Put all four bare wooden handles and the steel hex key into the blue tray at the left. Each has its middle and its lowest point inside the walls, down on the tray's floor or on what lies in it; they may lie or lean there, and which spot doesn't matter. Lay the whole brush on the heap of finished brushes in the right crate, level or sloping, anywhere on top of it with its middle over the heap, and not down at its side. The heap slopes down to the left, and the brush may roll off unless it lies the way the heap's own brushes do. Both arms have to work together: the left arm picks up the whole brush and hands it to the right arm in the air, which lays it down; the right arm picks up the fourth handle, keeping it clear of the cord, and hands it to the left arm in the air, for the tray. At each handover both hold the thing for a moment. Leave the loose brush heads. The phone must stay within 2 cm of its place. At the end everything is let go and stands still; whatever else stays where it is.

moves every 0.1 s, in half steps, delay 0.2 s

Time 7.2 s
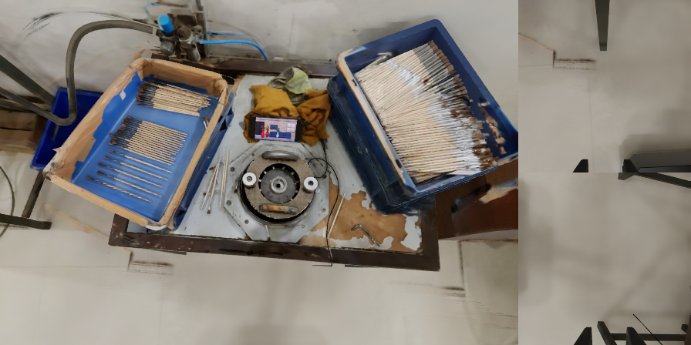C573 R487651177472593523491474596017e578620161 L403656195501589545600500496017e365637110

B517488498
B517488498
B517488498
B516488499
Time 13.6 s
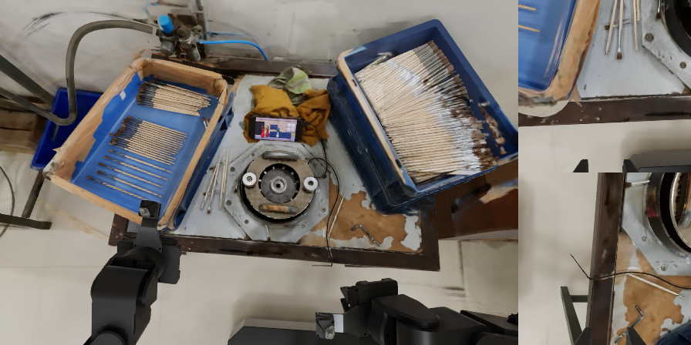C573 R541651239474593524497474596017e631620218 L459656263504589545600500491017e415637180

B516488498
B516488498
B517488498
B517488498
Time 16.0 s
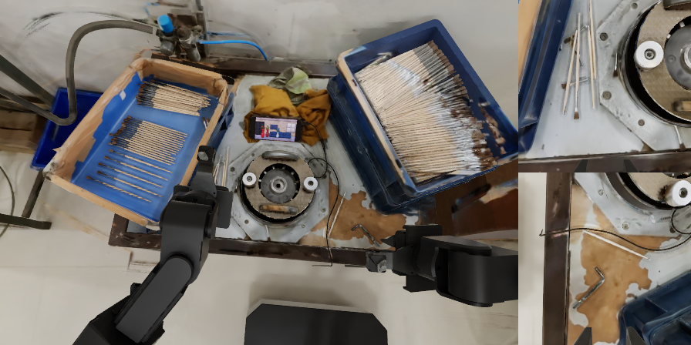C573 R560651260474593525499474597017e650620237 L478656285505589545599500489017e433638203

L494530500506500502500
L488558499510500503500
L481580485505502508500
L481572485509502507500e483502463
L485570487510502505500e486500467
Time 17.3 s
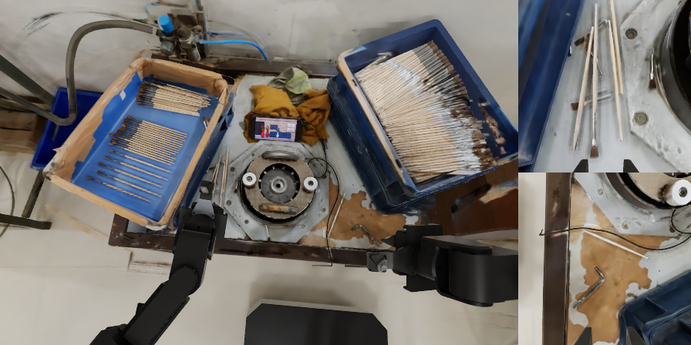C573 R560651260474593525499474597017e650620236 L471695286501577564598510486017e429644193

L479568518
L482554525
L498548528
L506542528e514536525
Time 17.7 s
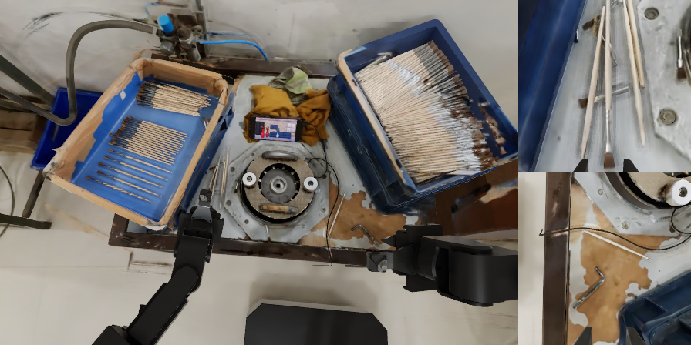C573 R560651260474593525499474597017e650620236 L467706287499576565598513487017e429647194

L502538526e512534521
L502528524
L502512522
L501508518
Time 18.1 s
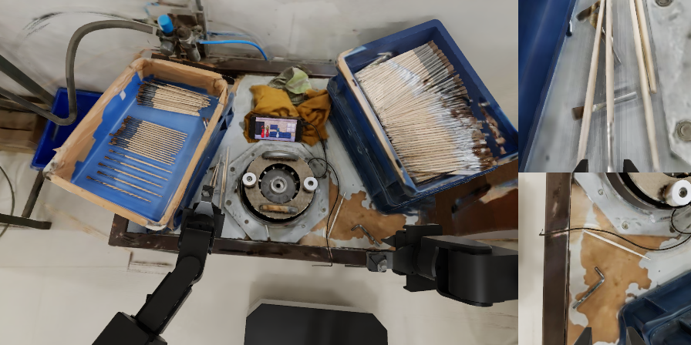C573 R560651260474593525499474597017e650620237 L467714291499577564598513486017e431652198

L505510512
L507516508
L506518506
L508516505
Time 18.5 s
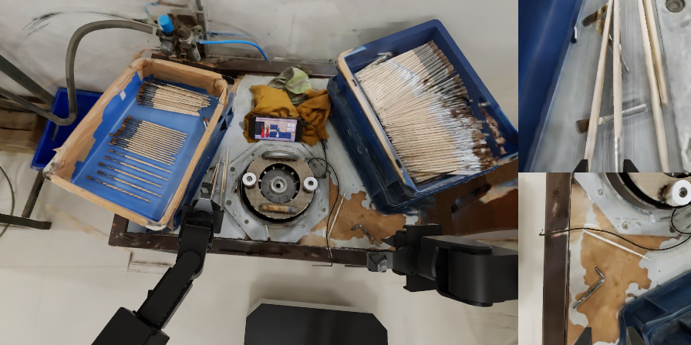C573 R560651260474593525499474597017e650620237 L466716293499576564598513487017e432653199

L506514506
L508510503
L508508503
L508504503
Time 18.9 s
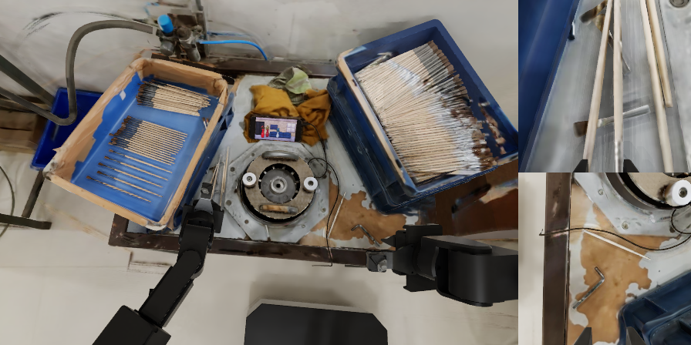C573 R560651260474593525499474597017e650620237 L466718293499576565598513487017e432654199

L508504503
L508504503
L508504503
L508504501
L506502500
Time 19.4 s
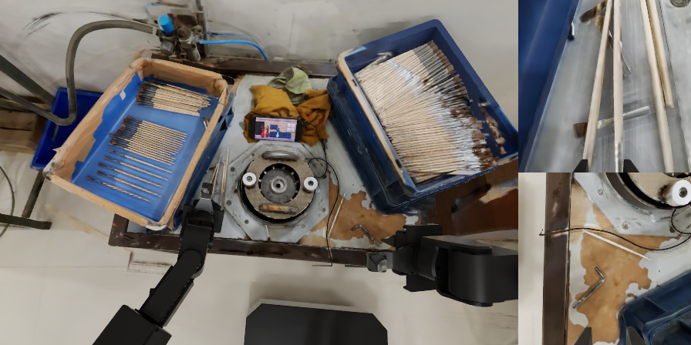C573 R560651260474593525499474597017e650620237 L466718294499576565598513487017e432654200

L506502500
L506502502
L506502502
L506502502
L504502500
L506502502
L504502502
L504502500
L504502500
L504502500
L504502500
L504502500
L504502500
L504502500
L504500500
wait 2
L504506500502500500500
L506510500
L508514495
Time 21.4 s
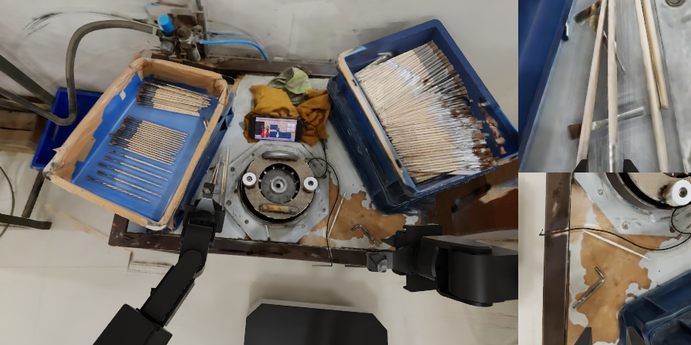C573 R560651260474593525499474597017e650620237 L467718294499575566598513486017e432655200

L506514498
L502514500
L502510500
L498510500
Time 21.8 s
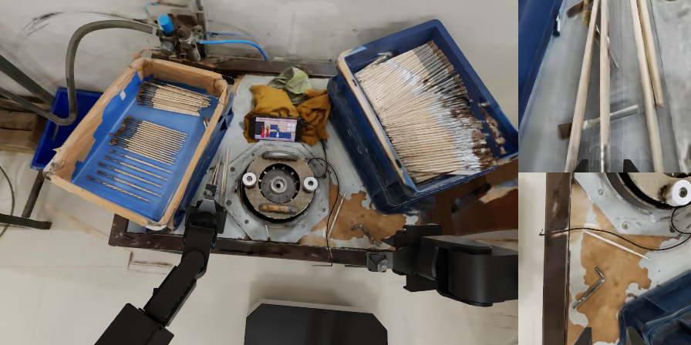C573 R560651260474593525499474597017e650620237 L468721293500575566598513486017e433656200

L496508500
L494512500
L496512500
L496512500
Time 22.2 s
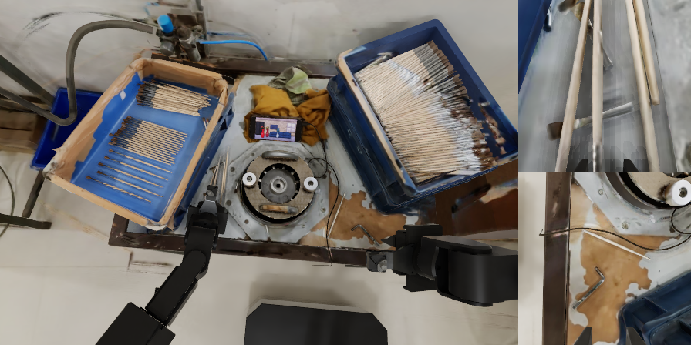C573 R560651260474593525499474597017e650620237 L468722293500575566598513486017e433657201

L496516500
L496520498
L500500500500500500500
hold
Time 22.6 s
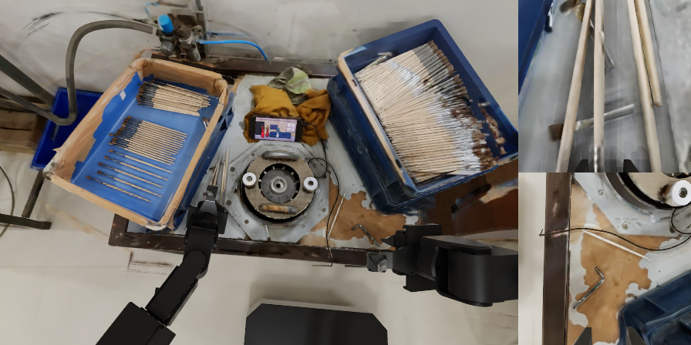C573 R560651260474593525499474597017e650620237 L468722294500574567598513486017e433657201

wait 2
L500502502500500500495
L500506502500500500495
L500508500500500500494
L498508500
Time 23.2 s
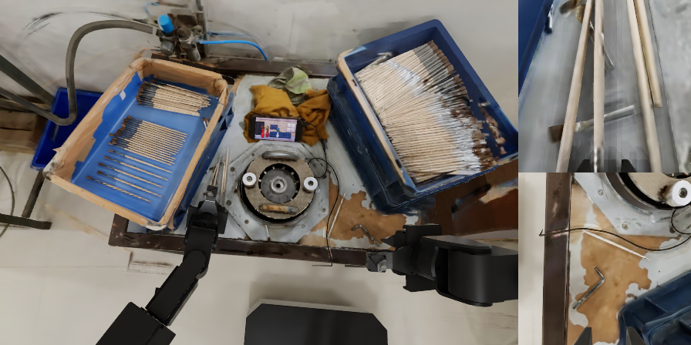C573 R560651260474593525499474597017e650620237 L469722294500574567598513486012e433657201

L496508498500500500490
L496508498500498500493
L494508498
L494508498
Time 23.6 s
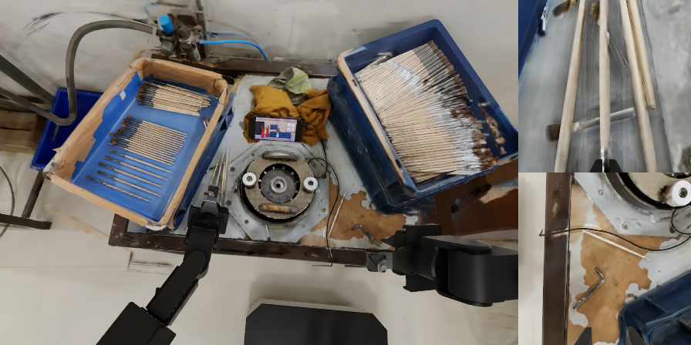C573 R560651260474593525499474597017e650620237 L469723294501574567598513485003e433657201

L496508498
L496508498
L496506498
L496508498
L496506498
L496506498
L496508498
L496506498
L496506498
R510506505511488507500 L496486498
R519512513521478513500 L496464498
R533520514519482513500e556502472 L495438484
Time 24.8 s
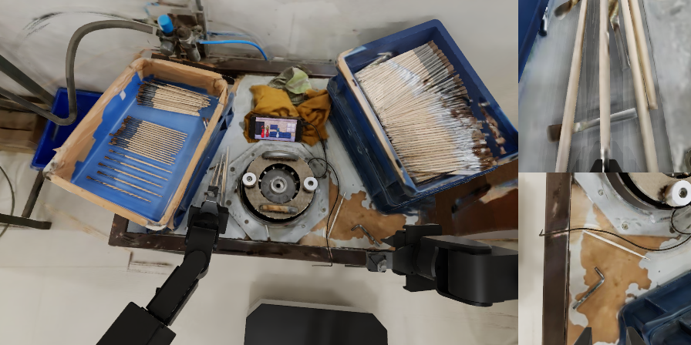C573 R559651261471592527495470595017e652620236 L469723294500574567598513485003e433657200

R531514512519486513500e554488468 L498420470
R531506510520488505500 L490410465
R522504504519484507500 L496412466504504500498
R519506507519484509500 L510414465504508500498
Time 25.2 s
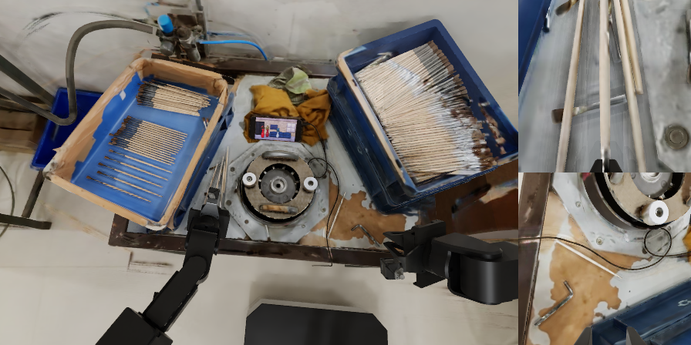C573 R564654264459585535487457589017e659623232 L469714289499575566598513485003e431653197

R523512506515486511500 L510412465506508500498
R521512507517484511506 L520412468506518502498
R519510507519484511506 L526414472506526504498
R514508505517486511500 L525420480508524503498
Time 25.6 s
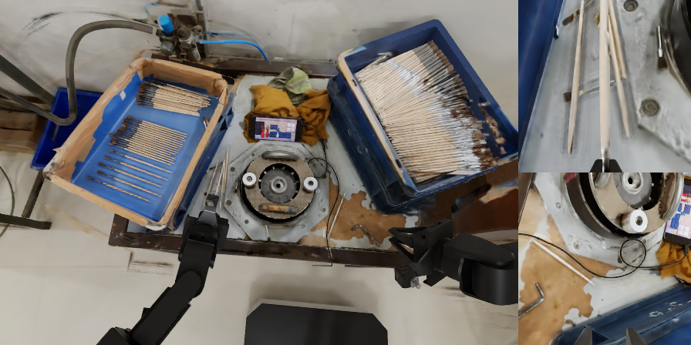C573 R567656266450576541479444580019e665628230 L473702282505576565596514477003e428646191

R510510505515484511500 L529426480508522503498
R511512507517484511500 L537430479508524503498
R511512507515488511500 L539434481508524503498
R499524514506494506500 L543440485508524503498
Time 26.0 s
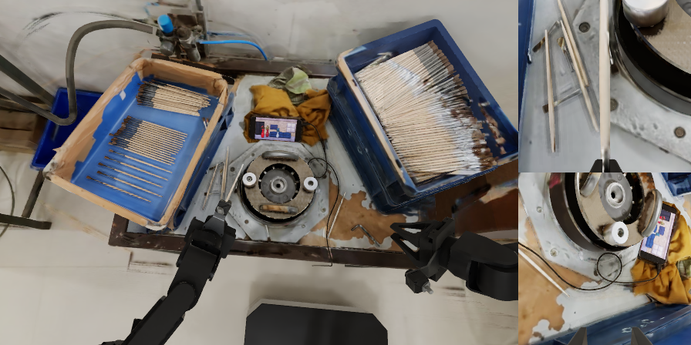C573 R568659269439567543475432569022e670635227 L481691278516575564590516459003e427642187

R484534523 L549444484508528505498
R480532524 L543454489508524503498
R468534522 L552460492508522503498e503514512
R461536521 L570468491506528504498e508524526
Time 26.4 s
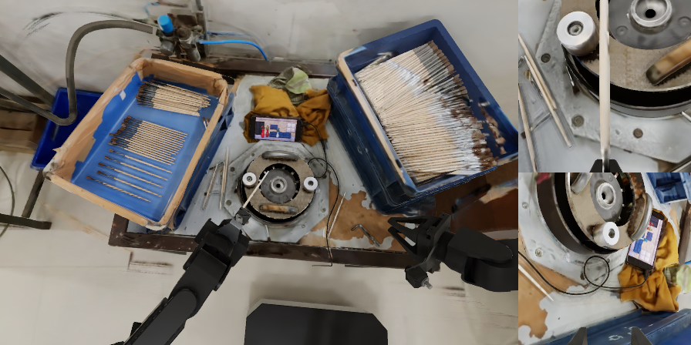C573 R568664273436563544475429566022e670640228 L489684275525574563581520444003e427642188

R459536521 L579474488506530500498
R475524510 L573480487504528502498
R490508505 L571474489506528504498
L574468493508526501498
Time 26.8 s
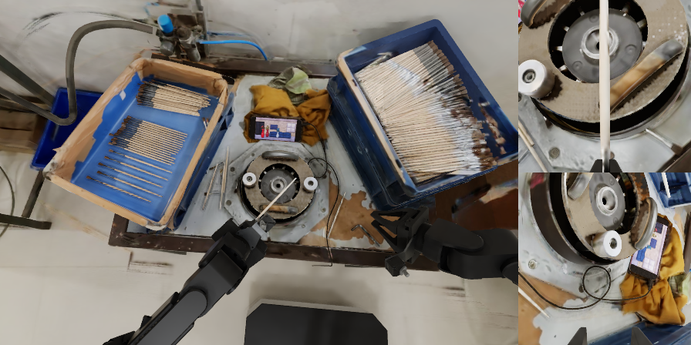C573 R562670276436564543474429566022e665644231 L503681273535574557567523430003e429645194

L576470491506528502498
L571472489506528504498
L568472493506524502498
L542480495506516502498
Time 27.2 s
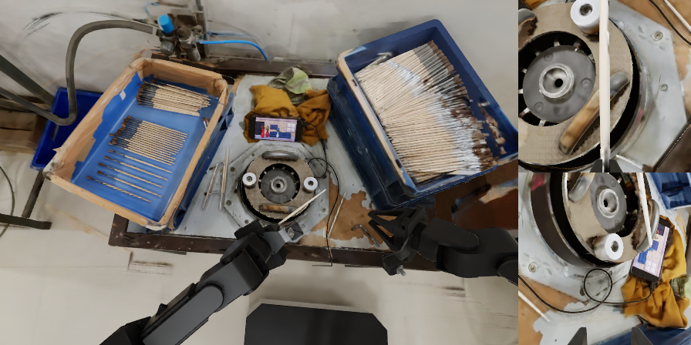C573 R561670276436564544475429566022e664644232 L515678271542574553554526420003e432648200

L532486496504514502498
L530488494502512502498
L534484498504512500498
L530486496504512500498
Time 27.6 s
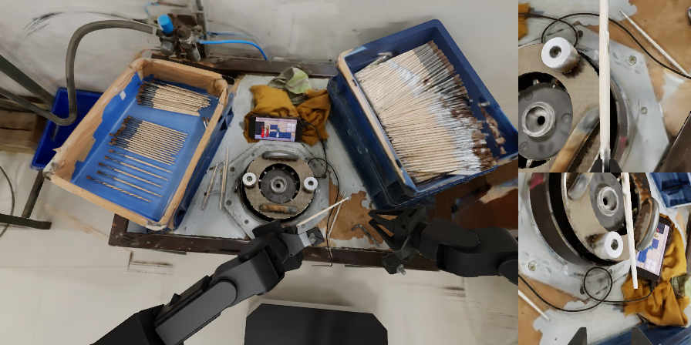C573 R562670276436564544475429566022e664644232 L523676270547573549545528415003e435649206

L520490499502508502498
L516488501502506502498
L516488501502506500498
L512490501502504500498e509508511
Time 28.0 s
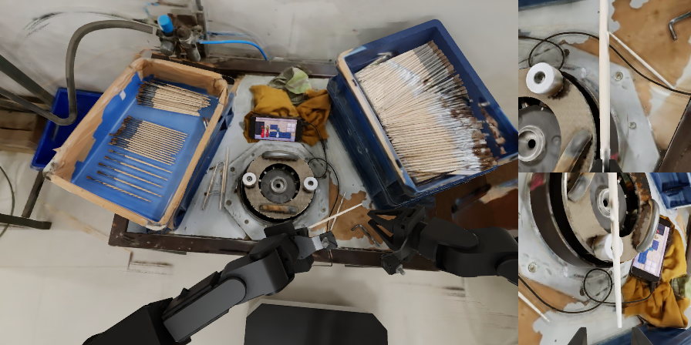C573 R561670276436564543475429566022e664644232 L528675269550573547538530413003e437650209

L512490503500504500498e509510513
L512488503502504500498
L504492506
L498492504
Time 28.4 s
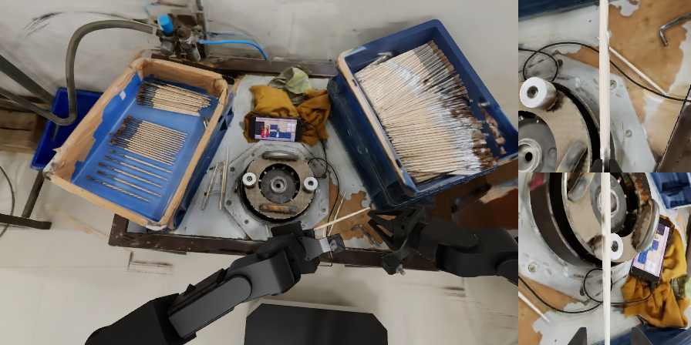C573 R561670276436564543475429566022e664644232 L531675269551574545535530411003e438651211

L496492506
L496492506
L496490506
L496490504
L498490504
L498490504
L498490504
L498490504
L498490504
L498490504
L498490504
L498494504
L498496502
hold
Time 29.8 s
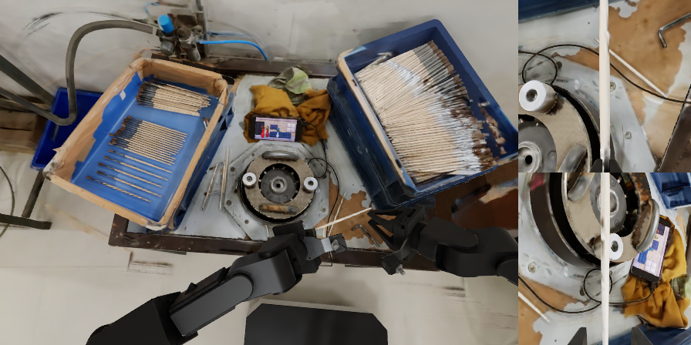C573 R561670276436564543475429566022e664644232 L531674269551574545534530411003e438651212

hold
R492508507
R487516511
R486516507
R488518505
R492520507
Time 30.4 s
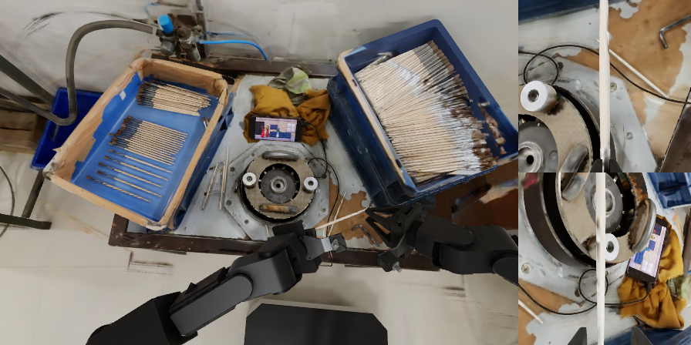C573 R559671278436563544474429565022e663644233 L531674269551574545535530411003e438651212

R490520507
R492518505
R490516505498500500496
R492516505
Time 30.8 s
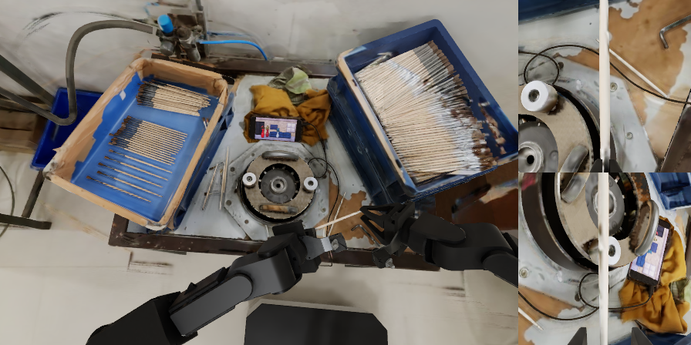C573 R558673279436563544474429565022e661646234 L531674269551574545535530411003e438651212

R490518505
R494514502498500500482
R498510500498500500482
R500506498498500500495
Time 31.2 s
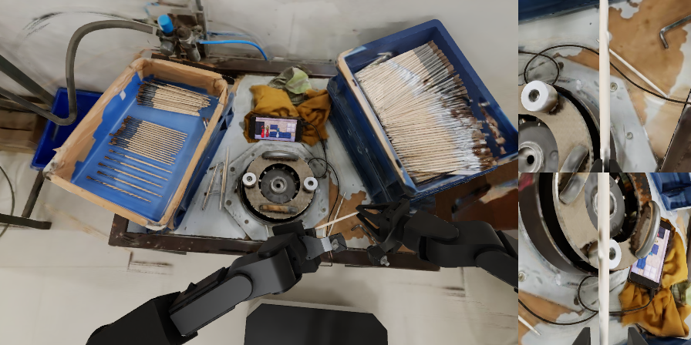C573 R556675280436563544475429565004e659646235 L531674269551573545535530411003e438651212

R500506498
R500506498
R500506498
R500506498
R500506498
R500506498
R500504498
hold
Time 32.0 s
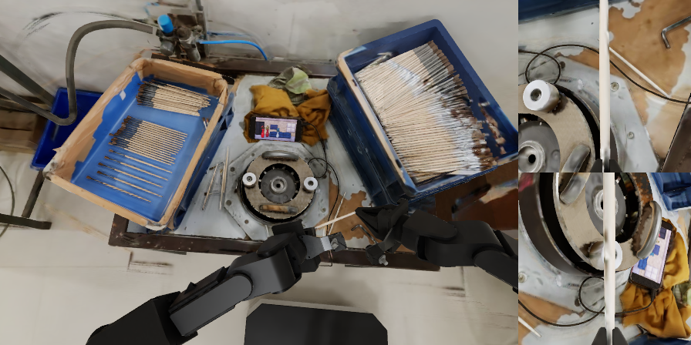C573 R556675280436563544475429566003e659647235 L531674269550574545535531411003e438651212

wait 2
L500500500500500500514
L500500500500500500510
L500500500500500500507
hold
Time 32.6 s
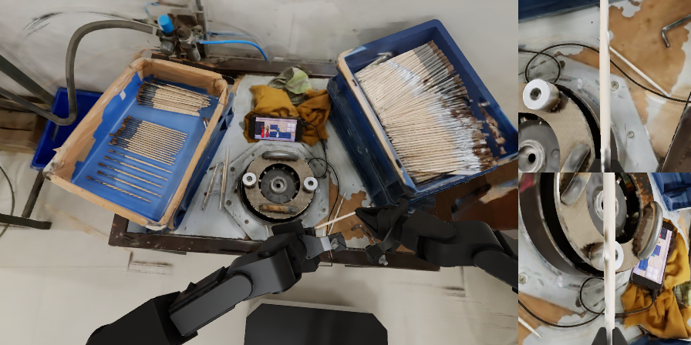C573 R556676280436563543475429566003e659647235 L531674269550574545535531411013e438651212

hold
R500496502
L492494495500500500508
L485488489500500500508
R518478503500502498498 L457486485500492500505
R534460506502506496498 L430484481502486500500
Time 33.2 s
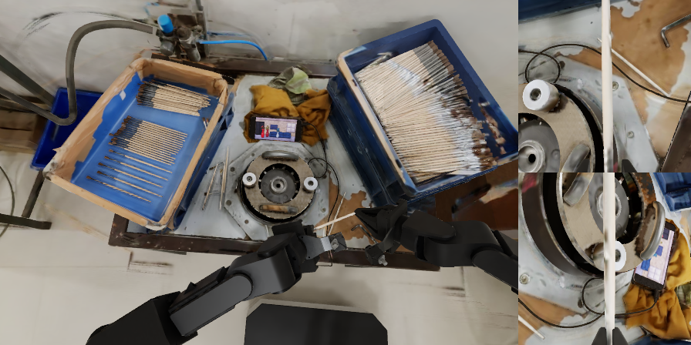C573 R556676280436563543475429566003e659647235 L531673269551574545535530411019e437650210

R533460512504506498498 L445492484500490500500
R545448513506506498498 L449510490500486500500
R557444510504508496498 L447526492498480500500
R567428515506510496498 L425534489498474504500
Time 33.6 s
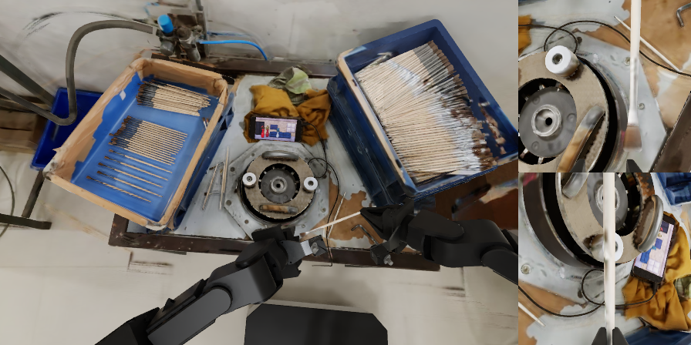C573 R560671280439567543473432568003e662642233 L519672267546573551544531416019e431646199

R549444513506508498498 L449518494500484502500
R545450511506508498498 L455520491498486502500
R551450506504506496498 L448522496500480500500
R567430513506510496498 L423530493498474504500
